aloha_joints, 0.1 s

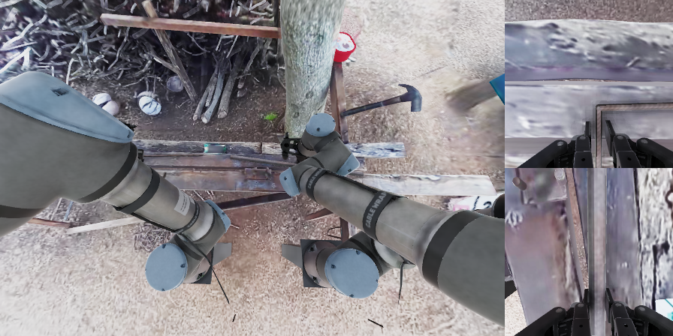R joints -60 -94 -137 -39 90 -53, 392 -180 15, 0 -1 -100, 99 -13 0, 21. L joints -38 -107 -120 -43 90 51, 406 561 13, 0 0 -100, 2 -100 0, 21. Camera 76 9 754, 38 2 -93, 3 -100 -2
[-0.659, -1.873, -2.094, -0.744, 1.577, 0.890, 0.23, -1.047, -1.646, -2.391, -0.684, 1.567, -0.928, 0.24]

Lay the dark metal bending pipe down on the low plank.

[-0.659, -1.873, -2.094, -0.744, 1.577, 0.890, 0.24, -1.050, -1.615, -2.378, -0.724, 1.574, -0.931, 0.00]
